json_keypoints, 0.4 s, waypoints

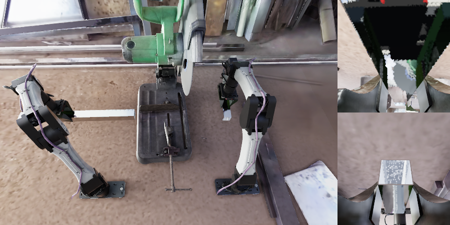R 402 -304 84, 1 0 -100, -6 -100 0, 39. L 325 488 115, -5 -14 -99, 100 2 -6, 39. Camera -121 23 910, 50 -2 -86, -3 -100 1
{"right": {"points": [400.2, -304.1, 203.7, 403.5, -274.8, 83.7, 400.2, -333.6, 83.7]}, "left": {"points": [331.0, 504.8, 233.9, 354.1, 488.2, 113.6, 295.2, 487.2, 116.9]}}

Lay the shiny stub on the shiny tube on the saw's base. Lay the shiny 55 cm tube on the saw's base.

{"right": {"points": [394.8, -300.9, 227.3, 396.3, -290.5, 107.3, 389.3, -309.3, 107.3]}, "left": {"points": [326.0, 421.5, 269.3, 336.5, 398.9, 151.5, 316.6, 397.7, 151.7]}}
